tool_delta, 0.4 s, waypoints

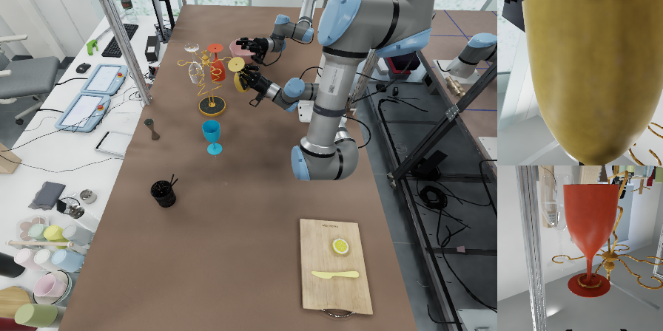R -38 754 1274, -75 -33 -57, 60 1 -80, 46. L -47 730 1036, -84 -33 43, -53 35 -77, 14. Camera 1021, 1 83 56, 100 -1 0

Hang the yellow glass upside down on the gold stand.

R500500500500500500501 L525492504520502538486
